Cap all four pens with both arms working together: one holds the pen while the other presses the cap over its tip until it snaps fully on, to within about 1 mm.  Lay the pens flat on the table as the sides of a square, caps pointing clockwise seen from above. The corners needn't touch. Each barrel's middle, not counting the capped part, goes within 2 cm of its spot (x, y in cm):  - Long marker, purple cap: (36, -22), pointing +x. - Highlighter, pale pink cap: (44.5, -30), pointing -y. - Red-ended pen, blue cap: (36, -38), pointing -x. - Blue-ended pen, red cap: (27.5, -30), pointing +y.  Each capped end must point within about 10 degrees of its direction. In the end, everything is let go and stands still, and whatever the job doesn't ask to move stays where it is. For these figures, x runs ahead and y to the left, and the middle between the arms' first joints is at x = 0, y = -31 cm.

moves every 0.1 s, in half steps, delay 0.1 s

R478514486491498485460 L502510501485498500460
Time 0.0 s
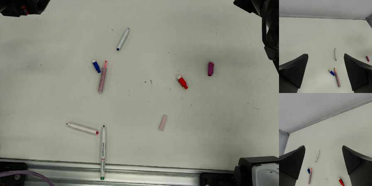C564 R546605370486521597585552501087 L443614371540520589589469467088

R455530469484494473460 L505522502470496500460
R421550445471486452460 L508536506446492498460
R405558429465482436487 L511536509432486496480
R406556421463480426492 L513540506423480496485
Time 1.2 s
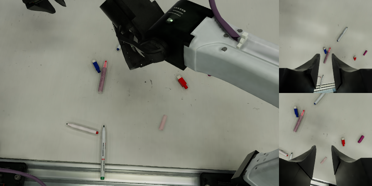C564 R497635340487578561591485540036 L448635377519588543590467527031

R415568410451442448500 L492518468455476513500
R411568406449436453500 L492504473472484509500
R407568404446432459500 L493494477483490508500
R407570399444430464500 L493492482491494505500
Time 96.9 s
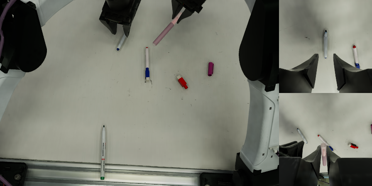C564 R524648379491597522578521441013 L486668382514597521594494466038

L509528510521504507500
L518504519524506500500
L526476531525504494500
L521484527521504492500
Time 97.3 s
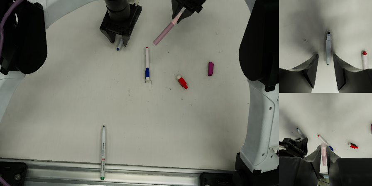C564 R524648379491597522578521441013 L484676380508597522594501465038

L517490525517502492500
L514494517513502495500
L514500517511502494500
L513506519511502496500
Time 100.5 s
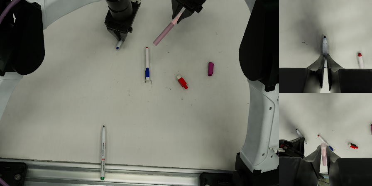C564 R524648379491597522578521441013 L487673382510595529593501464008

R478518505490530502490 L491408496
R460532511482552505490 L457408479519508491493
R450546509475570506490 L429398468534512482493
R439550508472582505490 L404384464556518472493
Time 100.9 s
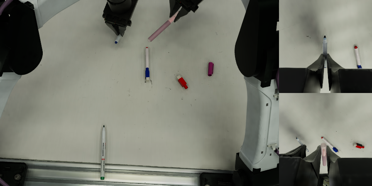C564 R522650382492598520569520431013 L483668378509596527593502464008

R437552505471588502490 L416356502579522454493
R441550504471594500490 L437364538588522449493
R446550504470596498490 L449390541583520456493
R453552501472592494490 L475418541567520467493
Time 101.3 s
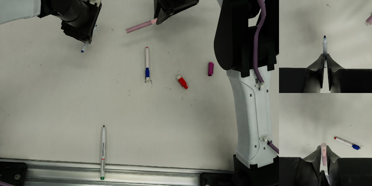C564 R512659386494599510538512408013 L463655368521585548591501459008

R461554498473584492490 L490436533553520473493
R477552488478562490490 L505444533539516480493
R493546482483542490490 L512448532530512483493
R502536481489524491490 L516452529524510486493
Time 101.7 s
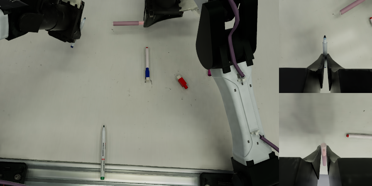C564 R505667388496600502505503400013 L459652369530573561589501455008

R505532483492514492490 L514460522518508488493
R507538479492508492490 L510464517515508491493
R505536483494506493490 L509466515515506491493
R503524488498504495490 L507468514515506491493
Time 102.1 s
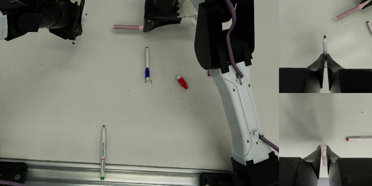C564 R505671387498600499498499400013 L460650371532571563589501453008

R501512492 L507468514515506491493
R501508492 L507468514514506493493
R502502490 L507466514514506493493
R501500487498502495490 L508464517515506491493
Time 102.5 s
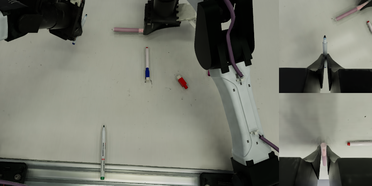C564 R505674387498600499498499400013 L460651371532571563588501453008

R502500486498502495490 L509464515513506490493
R502500486498502495490 L509464515513506490493
R502500486498502495490 L509464515513506490493
R503500484496502494490 L508464517515506491493
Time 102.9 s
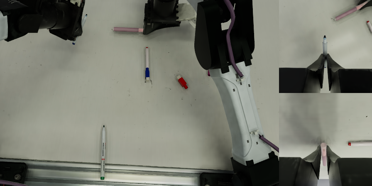C564 R505674387498600500498500400013 L460651370533571563588501453008

R503498484496502494490 L506464516514506493493
R502496486498502495490 L507466514512504492493
R502496486 L506472511511504494493
R502496486 L506474511510504493493
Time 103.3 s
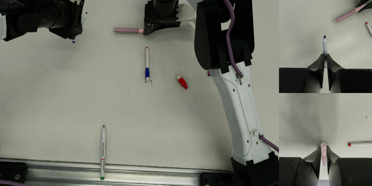C564 R505675387498600499497499400013 L460649371534570564588501453008

R500492489 L506474511510504493493
R500490491 L506474511510504493493
R500488491 L506474511510504493493
R500488491 L506474511511504494493
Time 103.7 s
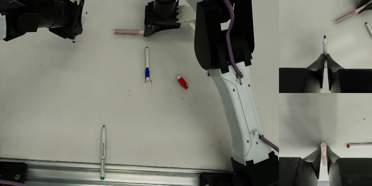C564 R506675386499600498497498400013 L460649371534569563588500452008

R500488491 L504476511509504495493
R500488491 L505480509508502497493
R500490491 L504484506506502496493
R499488493 L504484506506502496493
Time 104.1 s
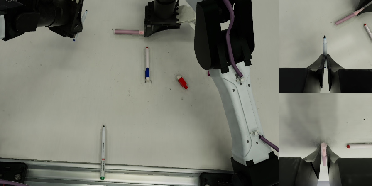C564 R506676386499600498497498400013 L460648372535568564588500452008

R500486496 L504484506506502496493
R501484498 L504484506506502496493
R501484498 L504484506506502496493
R501484498 L504484506506502496493
R501484498 L504486506505502498493
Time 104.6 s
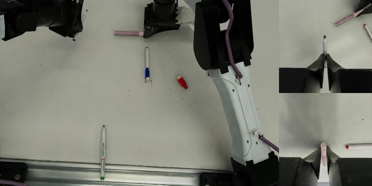C564 R506676386500600498497498400013 L460648372536568565588500452008

R501484498 L502490505
R501484498 L501496503
R501486498
R501490498
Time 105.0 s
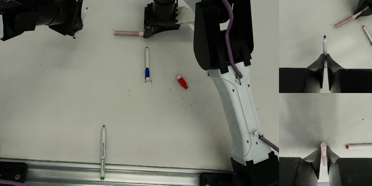C564 R506676386500600498497498400013 L461646372536566566587500451008

R500492500
R500496500
R499496502
hold
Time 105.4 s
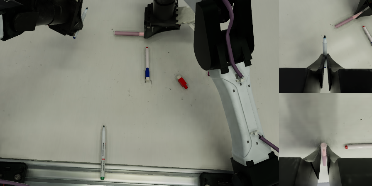C564 R506676385501600498496498400013 L461646372536566566587500451008

R499496502502500501528
R499496502502500501528
R499496502502500501525
R499494502
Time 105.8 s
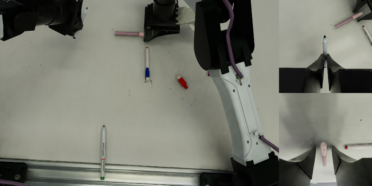C564 R506676385501600498496498400039 L461646372536566566587501451008

R499494502
R499494502
R498492504
R498474504 L510494493507508490493
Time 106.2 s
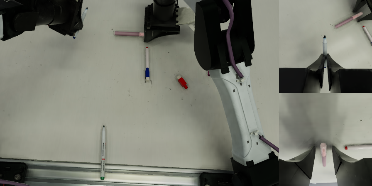C564 R506676385501600498496498400040 L461646372536566566587501451008

R499454502 L520492485513518480493
R500434500 L533488471524530465493
R501420498 L544484460531540455493
R508412482500498500500 L555474459541544446493
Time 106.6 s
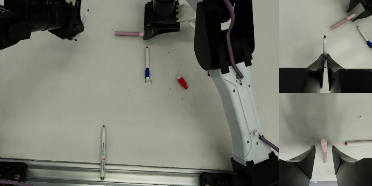C564 R506673386500600499496499400040 L462647370547559566583495445008

R515408467 L565462463550546441493
R524428451498468499500 L571454464558544438493
R530450441498442499500 L575446465562542435493
R535480437496418498500 L576446477558534438493
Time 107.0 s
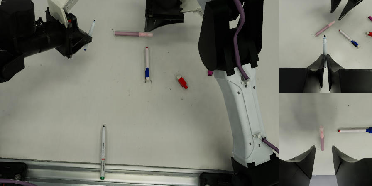C564 R507660382500600500501500400040 L469647363571532563569489428008

R535502441496404498500 L575454483551528444493
R532512453500398500500 L567458493538520458493
R532514457501396503500 L558460497529514469493
R534508463503394503500 L539462496518508479493
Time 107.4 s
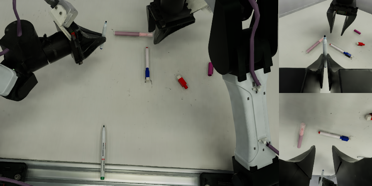C564 R511660371501600496541496409040 L477646363581504558558491419008

R533504464505394504500 L525470498511504485493
R533504464505394504500 L516482498504502491493
R534506463505394504500 L514494498498502495493
R533506464505394504500 L514502498
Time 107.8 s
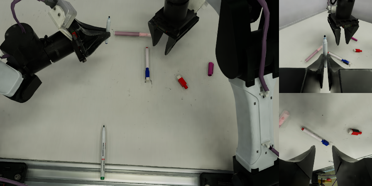C564 R515661363502600496578496438040 L480641363582494557556494418008

R531508464505392504500 L512506497495502498493
R531510465505392504500 L512506497
R528512467505392504500 L512506497
R524514465505392504500 L512506497
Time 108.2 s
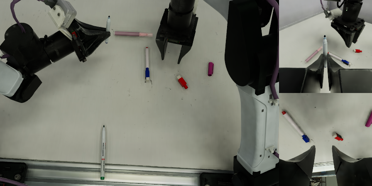C564 R521662355502600495598497480040 L480641363582494557556494418008

R524516467504392506500 L512506497495502498493
R523516473504400506500 L512506497
R520518480506408507500 L512506497
R511526494506432505500 L512506497
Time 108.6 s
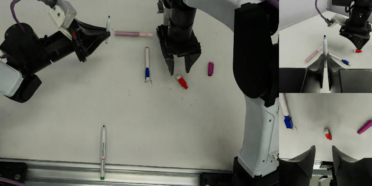C564 R525664348502600495596499526040 L480641363582494557556494418008

R504534502505452504500 L512506497
R497528512505472504500 L512506499
R495520515505482504500 L509508500
R496514514503488503500 L504508502
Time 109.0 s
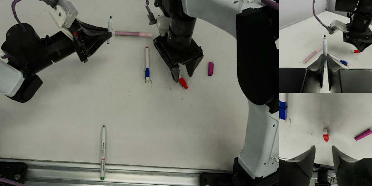C564 R526667346502600497589500547040 L481641362583493556555493417008

R496510509501492503500 L504508502
R497510507501494503500 L504506502
R498510505 L504506502
R498510505 L504506502
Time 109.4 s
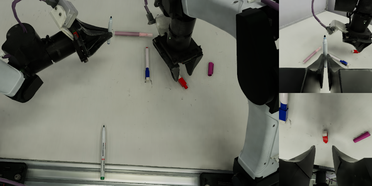C564 R526667346501600498588500548040 L481641362583493556555493417008

R498508505 L504506502
R498508505 L504506502
R498508505 L502506501
R498508505 L500506500
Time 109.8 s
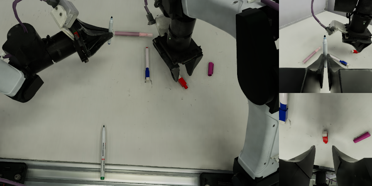C564 R526667346501600498588500548040 L481641362583494555555492417008

R498508505
R498508505
R498508504
R497506501
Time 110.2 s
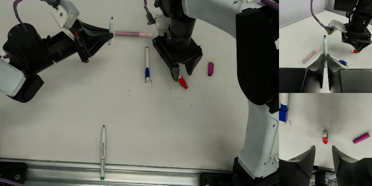C564 R526667347501600499587500549040 L482641362583494555555492417008

R497506501
R498506499
R498506499
R498504499
R498504499
R498506499
R498504499
R498504499
R498506499
R498506499
R502514501497496501500
R504524502497492501500
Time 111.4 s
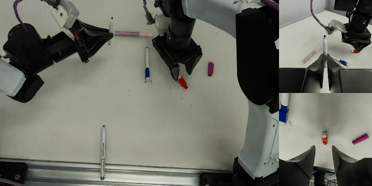C564 R526668347500600500586500550040 L481641362583494556555492417008

R504534502497492501500
R504538502496494500500
R501534503
R499536502
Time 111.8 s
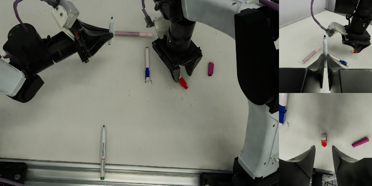C564 R526670347500600500585500553040 L481641362583494556555492417008

R501538498
R502538496
R502538496
R501536498
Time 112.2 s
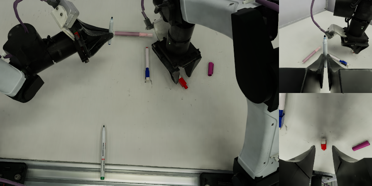C564 R526672348500600501584500554040 L481641362583494556555492417008

R499534497
R501530498
R499526497
R502522496
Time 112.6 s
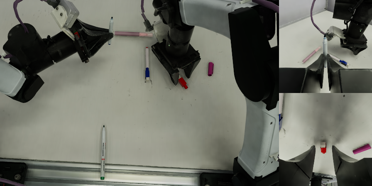C564 R526674348500600501584499554040 L481641362583494556555492417008

R501520494494500499500
R502520495494502499500
R502520495494502499500
R502520495494502499500
R501520494494500499500
R501518494494500499500
R501518494494500499500
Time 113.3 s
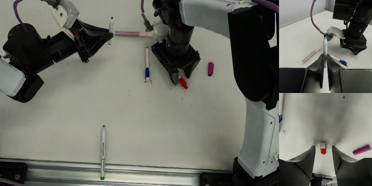C564 R526675348500600501584499554040 L481641362583494556555492417008

R502518495494502499500
R502518495494502499500
R502518495494502499500
R501518494494502499500
R501518494494502499500
R501516494494500499500
R501514494
R500514496
R500514496
R500514496
R500512496
R500512496
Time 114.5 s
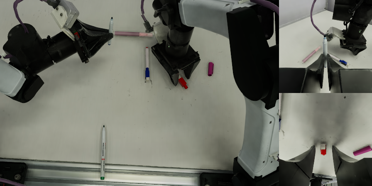C564 R526676348500600501584500554040 L481641362583494556555492417008

R500510496
R499508497
R499506497
R499506497
R499506497497502501460
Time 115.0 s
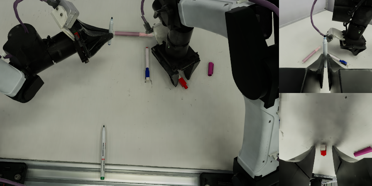C564 R526676348501600500584500554040 L481641362583494556555492417008

R499506497497502501460
R499506497497502501474
R499506497497502501489
R499506497497502501489
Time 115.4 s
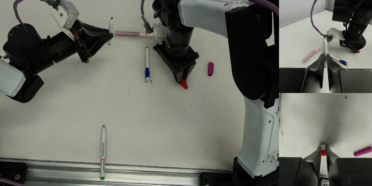C564 R526676348501600500584500554012 L481641362583494556555492417008

R499506497497500501489
R499506497
R499506497
R499506497
R499506497
R499506497
R499506497
R499506497
R499506497
R499486497
R499466497
R499444497
R500424500
R497400507
R497386507505500502490
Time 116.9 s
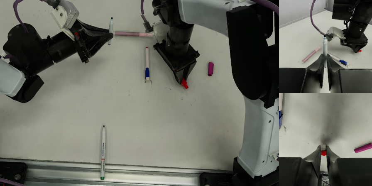C564 R526673347501600497584501554012 L481641362583494556555492417008

R478368510522496525490
R460356511538494548490
R443350514552490565490
R435356519561488575490
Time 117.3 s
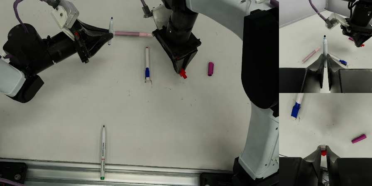C564 R523659348490599504583506555012 L481641362583494556555492417008

R424372528563486576490
R419384534564486577490
R414382541568486578490
R412372544573488581490
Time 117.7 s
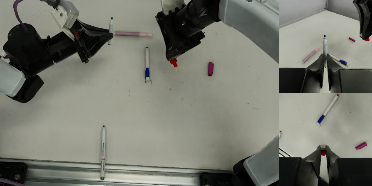C564 R515645349458587526576519562012 L481641362583494556555492417008

R409358547577490582490
R407346551581492584490
R407340551583492585490
R406334548584494586490
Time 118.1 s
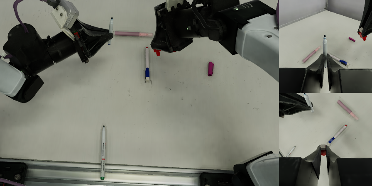C564 R505635352432558545567525570012 L481641362583494556555492417008

R409336547581494580490
R409336543579496574490
R423360540562496558490
R438396536546498540490
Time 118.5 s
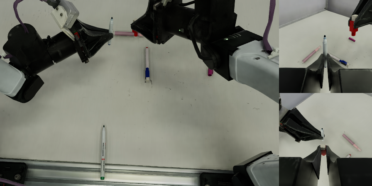C564 R493624358419521555558523578012 L481641362583494556555492417008

R465422524530502526490
R483430514524504520490
R491428509521504516490
R496434509520506513490
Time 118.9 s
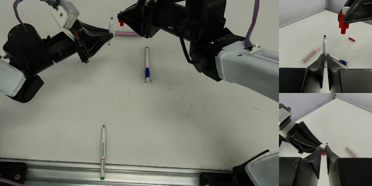C564 R487621361416509554554522581012 L481641362583494556555492417008

R497442507517506512490
R498444505515506511490
R498446505515504511490
R498448505513504510490
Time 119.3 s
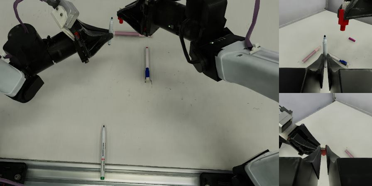C564 R487619361416507554555521581012 L481641362583494556555492417008

R498448505513504510490
R498448505513504510490
R498448505513504510490
R498448505513504510490
R498448505513504510490
R498448505515504511490
R498450505514504508490
R498456504512504508490
R499462502510502507490
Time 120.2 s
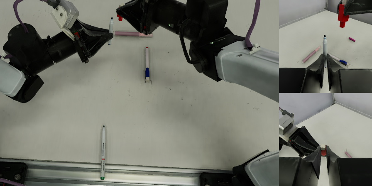C564 R487618361417505555555521581012 L481641362583494556555492417008

R499462502510502507490
R499462502511502505490
R499464502509502504490
R500466500509502504490
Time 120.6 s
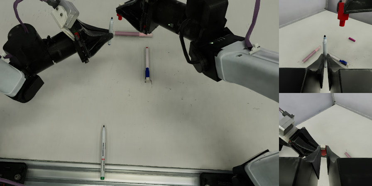C564 R487617361417504555555521581012 L481641362583494556555492417008

R500466500509502504490
R500466500509502504490
R500466500509502504490
R500466500509502504490
R500466500508502508490 L502508501
R502470501507502510490 L502516501498500499493
R501476503505502509490 L502516501
R501488503501500507490 L502510501
